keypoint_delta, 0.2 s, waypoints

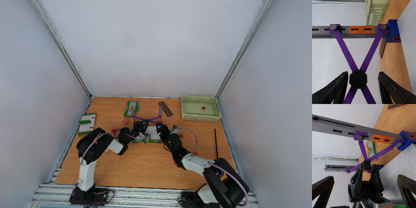R 25 737 402, -46 24 86, 30 95 -10, 91. L -65 786 472, 68 4 73, -4 100 -1, 45. Camera 895, 0 77 63, 100 0 0

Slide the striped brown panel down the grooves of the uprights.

R500500500499496501501504499 L500497500502501500500492499
